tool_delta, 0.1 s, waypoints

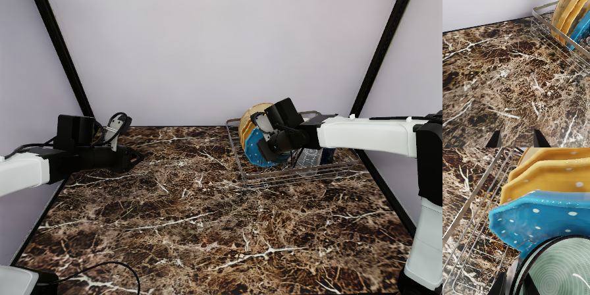R 142 517 604, -22 72 66, 84 -21 50, 17. L -242 482 524, 52 55 65, 84 -19 -51, 31. Camera 667, 0 65 76, 100 0 0

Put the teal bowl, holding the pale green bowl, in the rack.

R493499509502499501483 L500501500500500500501
